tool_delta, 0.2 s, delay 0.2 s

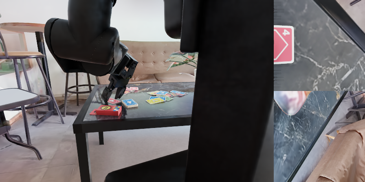R 565 14 964, -65 58 50, 61 0 79, 82. L -133 249 733, -37 86 34, 68 0 74, 53. Camera 256, 0 27 96, 100 0 0

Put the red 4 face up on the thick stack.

L502501486499499501491
